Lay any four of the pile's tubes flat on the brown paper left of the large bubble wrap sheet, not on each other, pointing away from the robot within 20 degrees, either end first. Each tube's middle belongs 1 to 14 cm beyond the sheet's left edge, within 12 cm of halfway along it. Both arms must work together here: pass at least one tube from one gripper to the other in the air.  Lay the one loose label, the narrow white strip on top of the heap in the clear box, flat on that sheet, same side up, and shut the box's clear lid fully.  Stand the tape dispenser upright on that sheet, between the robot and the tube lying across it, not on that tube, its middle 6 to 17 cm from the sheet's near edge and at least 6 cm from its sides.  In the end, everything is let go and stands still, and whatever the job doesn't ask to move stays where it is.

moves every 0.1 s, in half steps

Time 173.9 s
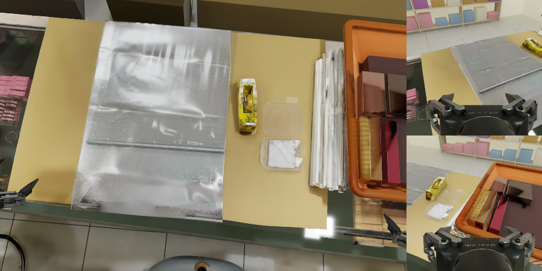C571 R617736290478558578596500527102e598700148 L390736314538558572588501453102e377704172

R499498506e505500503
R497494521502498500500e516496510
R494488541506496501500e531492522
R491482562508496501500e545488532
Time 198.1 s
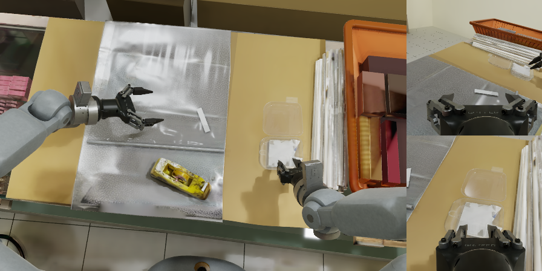C571 R559779329491579561599500514040e604639269 L473765366586544524535483408102e370681282

L617568529503516504500e600498619
L619562525505516503500e606502606
L618558519507514503500e613504593
L615552514508514503500e612506579
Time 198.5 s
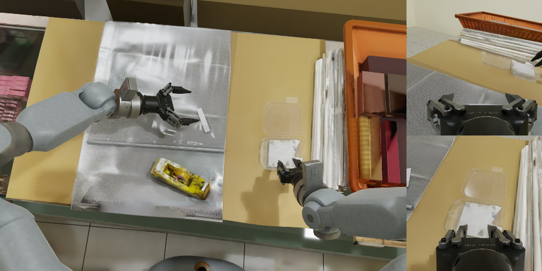C571 R559779329491579561599500514040e604639269 L499776370588544516524487404102e392681303

L612546508510514503500e612508564
L610538504510512503500e609510553
L603530499510512501500e601510542
L596524496510512499500e593512531
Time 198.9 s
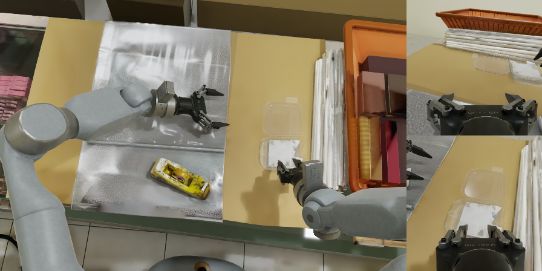C571 R559779329491579561599500514040e604639269 L523783369589543510514494401102e413683314

L582520496510510499500e582510522
L572514494508508499500e569508516
L558510494506506499500e554506510
L542506496506506499500e539504506
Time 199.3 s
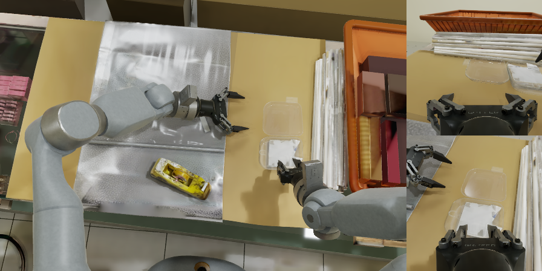C571 R559779329491579561599500514040e604639269 L537785367591542507508499400102e426684317

L522504499e523502503
L506502501e506500501
hold
hold
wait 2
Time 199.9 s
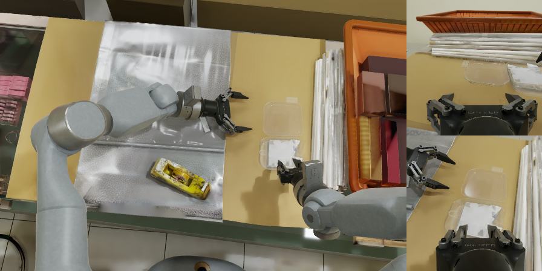C571 R559779329491579561599500514040e604639269 L539785367591542507507500400102e429685317

R500510500 L506506501500500500460
R500520500 L510512501500500500460
R500528500 L514514500500500500460
R500528500 L514512500500500500460
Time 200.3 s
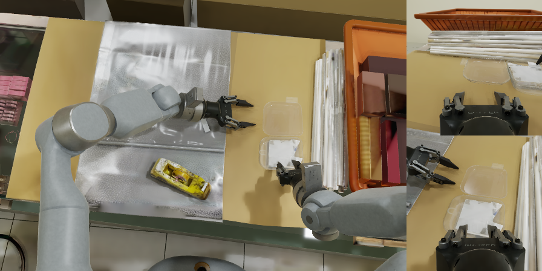C571 R559783329491579561599501514040e604642272 L540788367591542506507500400056e431687317

R498522500 L516508502500498500460
R500518500 L516506502500498500460
R500510500 L522504501500500500466
R502508498 L527502502500500500479
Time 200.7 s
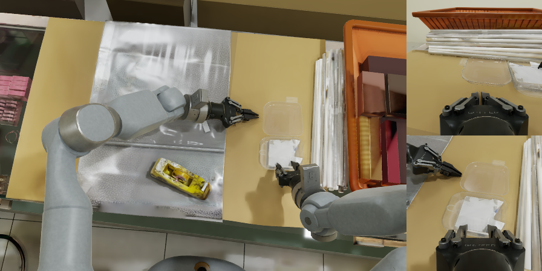C571 R559785329491578561599501514040e604644274 L544789367590542507507500400003e433688318

R502508498 L525498502500500500494
R502508498 L525498502
R502506498 L527500502
R502506498 L526498500
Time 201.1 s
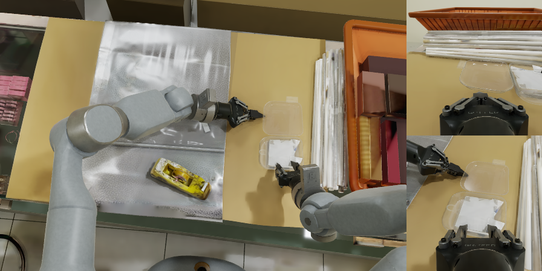C571 R559786329491578562599501514040e604645274 L549789367590542507507500400000e436689318

R502506498e510508497 L519486503
R501506496e511508494 L513474504e494492501
R501506496 L513466506e492486501
R501506496 L508478503
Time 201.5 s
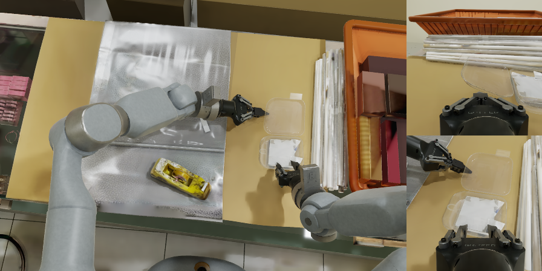C571 R559786329491578562599501514040e605645273 L551786368590543507507500400000e436688318

R499506496 L506478501
R501506496 L504474499
R501506496 L506466501
R501506496 L506466499
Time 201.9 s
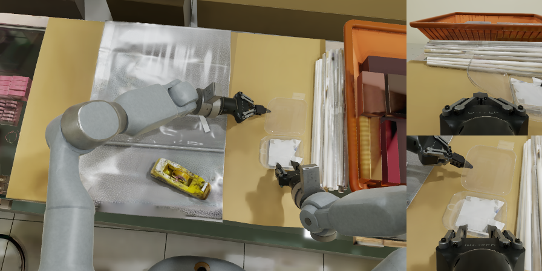C571 R559786329491578562599500514040e605645273 L552781368590543507507500400000e436684318

R501506496 L505466495
R501506496 L503468493
R501506496 L503470490
R501506496 L502470488
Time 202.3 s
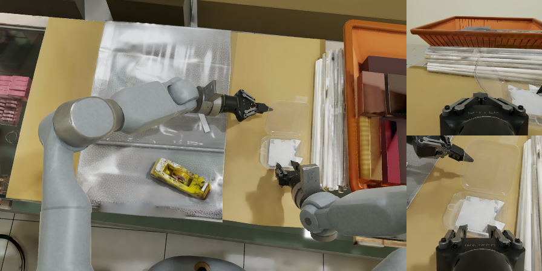C571 R559786329491578562599500514040e605646273 L553776367590542507507500400000e434680318

R501506494 L504470485
R501506494 L503480492e484494498
R501506496 L502482488e482496499
R501506496 L502480484
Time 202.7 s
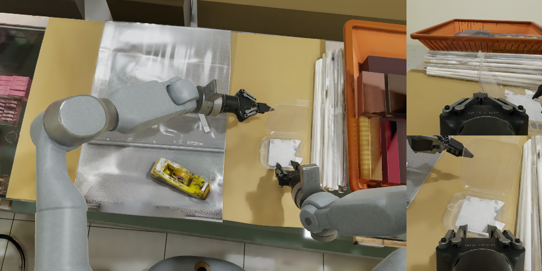C571 R559786329491578562599500514040e605646273 L553771364590542507508500400000e431677317

R501506494 L503476477
R501506494 L504482485
R501506494 L502486484
R501506494e507506495 L501486478
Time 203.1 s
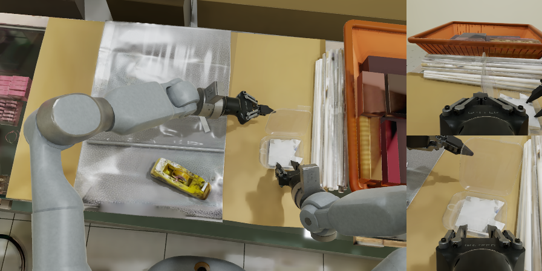C571 R559786329491578562599500514040e605646273 L553768362590542507508500400000e429674317

R501506494e507506495 L500482474
R501506494 L501490480e481498497
R501506494 L501492480e481500497
R501506494 L501490476
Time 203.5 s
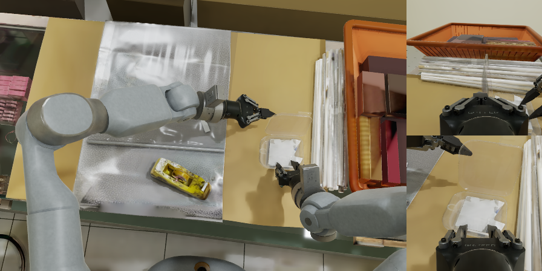C571 R559786330491578562599500514040e606646273 L553765357590542507508500400000e426672316

R501506494 L501488467
R501506494 L501490480
R501506494 L501494478
R501506494 L501496476
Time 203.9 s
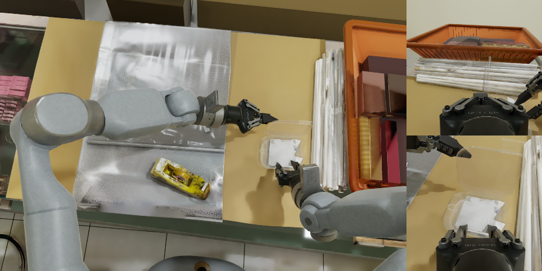C571 R559786330491578562599500514040e606646273 L553763353590542507508500400000e424669315

R501506494 L501496467
R501506494 L501498478e488502498
R501506494 L501498478e486504498
R501506494 L501500476
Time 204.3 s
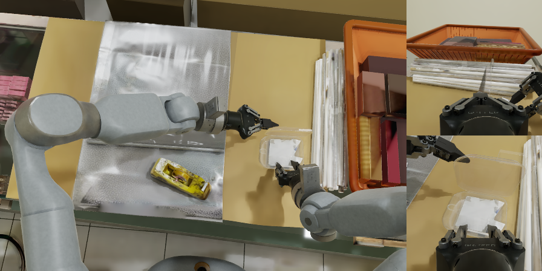C571 R559786330491578562599500514040e606646273 L553763349590542507508501400000e422669315

R501506494 L501502465
R501506494 L501500478
R501494490 L501502480
R502484486 L501504476
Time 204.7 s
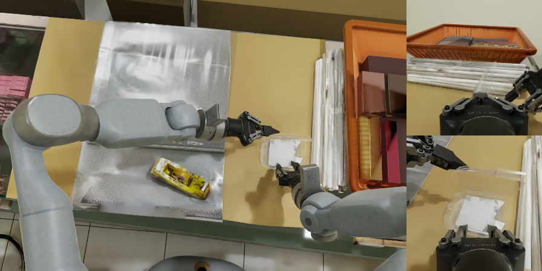C571 R559785328491579561599500514040e606645272 L554764344590542507508500400000e422669315

R500476484 L500508470
R499478492 L499506478
R502486486 L499506480
R507488479 L501510478
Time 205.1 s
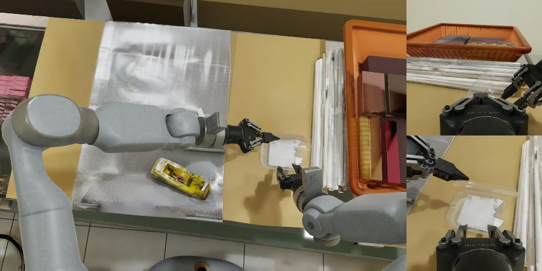C571 R560782325491579561599500514040e607642268 L554765339590542507508500400000e421669315

R506488473 L500514474
R503490481 L501512480
R505492481500498500482 L501514480
R507490479500496500482 L503516477
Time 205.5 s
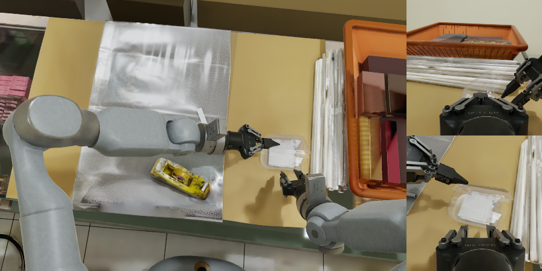C571 R560780321490579561599500515035e608640266 L554767336590542507508501400000e422669315

R508490473500494500487 L502522473
R505494481 L501514480
R508494483500498500500 L502516484
R507490479500496500500 L504520483
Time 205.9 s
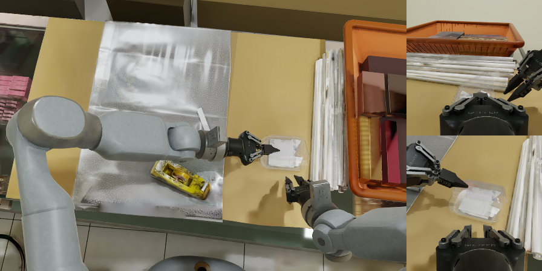C571 R562779316488579560598500519022e608637262 L554770332590542507508500400000e423671315

R510488474500494500500 L505526479
R510492482 L502518486
R512490486502498500500 L503518490e500518502
R510484484502496500500 L503522490
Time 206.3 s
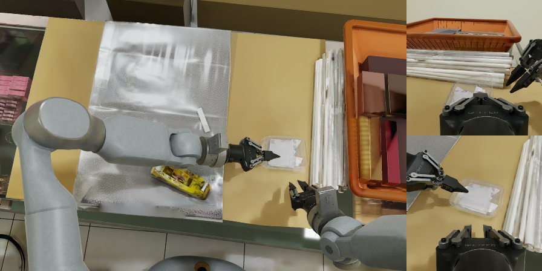C571 R564777312486579560597500522022e609634258 L555775329590542507507500400000e424674316

R513482480500494500500 L503526490
R510488486 L503518495
R514486488500498498500 L504522497
R514482486500494500500 L504524499
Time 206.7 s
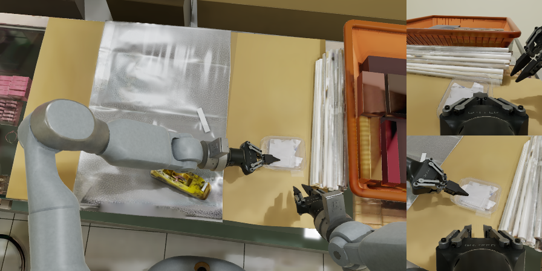C571 R566774309484579559597501526022e608630253 L556779328590542507507500400000e425678316

R516480484502494500500 L502530498
R515486490 L502520500
R509486505499502494500 L500510500
R509482519499504490500
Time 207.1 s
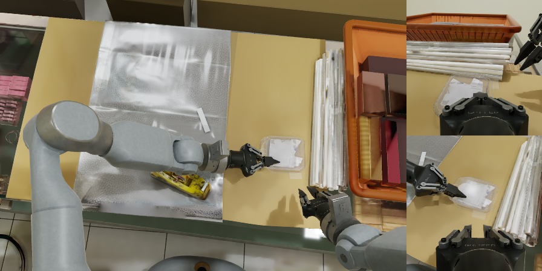C571 R569772308486580558597498526022e606626250 L556782328591542507507500400000e426680317

R506476525500504488500
R503482518501504492500
R503482518499504492500 L500504500
R507480519499506490500 L498506500
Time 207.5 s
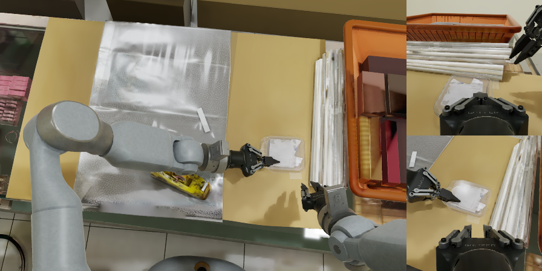C571 R571769311494582557597492521022e602623250 L556782328591542507507500400000e427680317

R506474527500504488500 L498508498
R501484518501502492500 L498508498
R501482520501502492500 L498508498e510496501
R507480521499506490500 L496508499e510494501
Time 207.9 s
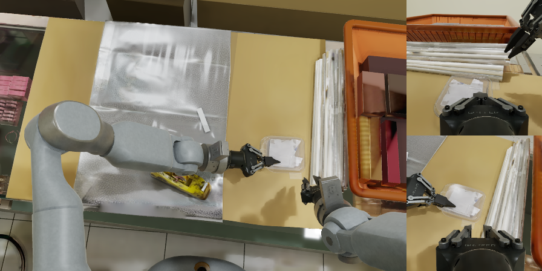C571 R572766314501583556597486518022e598620250 L557782328591541507508500400000e427680317

R508476527500506488500 L496508499
R505482521501504492500 L496508499
R503482520501502492500 L496500501
R507480523499506490500 L496494501
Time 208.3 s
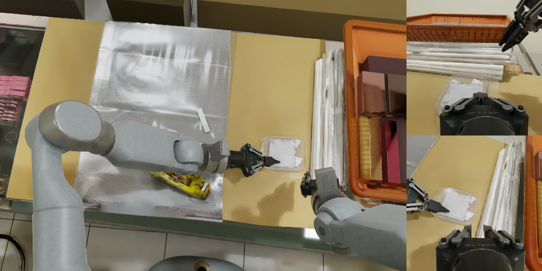C571 R573763317508583556597481514022e595618251 L557782328591541507507500400000e428679317

R506476527500506488500 L498488500
R503480522501502492500 L500488500
R500488514501500496500 L496484501500500498540
R504490512501502496500 L490482501500500498540
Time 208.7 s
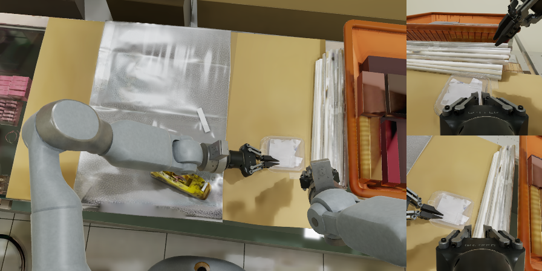C571 R575760320515582555596475511022e591616252 L555781327590543507507500400017e427678317

R501492510 L488482504502500498540
R501492508499502496500 L492482501502500498533
R503494508 L492482501500500498521
R501492510 L494482501500500498511
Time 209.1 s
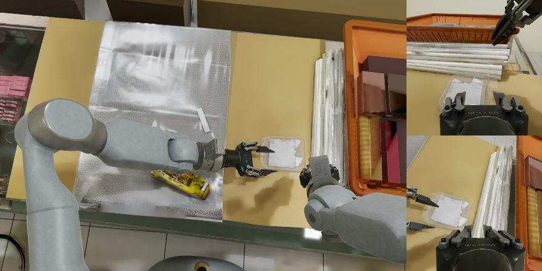C571 R575759321517582554596474510022e590615252 L552779327590543507507500400058e424676316

R501494508501500496500 L494486501
R501494508 L496486501
R499494506 L494486503
R501494506500502498500 L494486503
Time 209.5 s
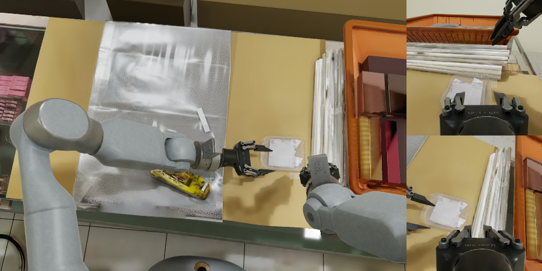C571 R575758322519582554596472509022e589615253 L551778328590543507508500400060e423675316

R501494506 L494486501
R499494510 L496486501
R501494508500500498500 L496486501
R501494508499502496500 L496486501
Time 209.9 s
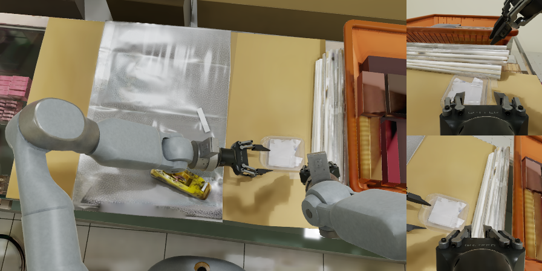C571 R576758322520582553595471509022e588614253 L549777328590543507508500400060e421674315

R501492508 L496484501
R499494506 L496486501
R501496504 L496488501
R501496506 L500490500
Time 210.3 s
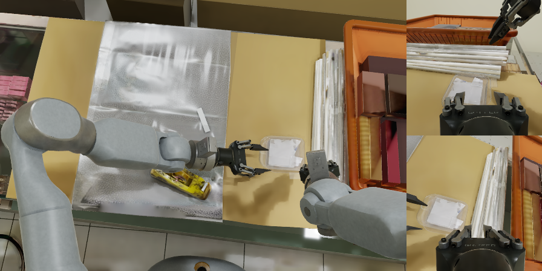C571 R576757323521582553595470508022e588614253 L548776328590543507508500400060e420673315

R501496504 L502490500
R501496504 L504490501
R498496502 L504490501
L504490501
L504490501
L502492502
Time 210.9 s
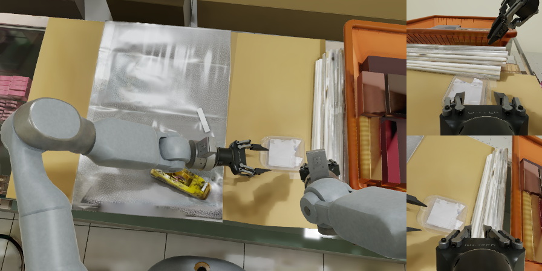C571 R576757323521582553595470508022e587614253 L548776328590543507507500400060e420672315

L502494502
hold
hold
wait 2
L492498511500496500500e496496499
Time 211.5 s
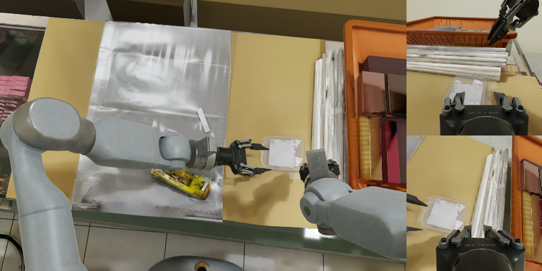C571 R576756323521582553595470508022e587614253 L548775328590542507507500400060e420672315

L467494539497486505500e481482493
L432490577493472509500e461464483
L400480605489458510500e443448472
L369472616485448510500e432440461
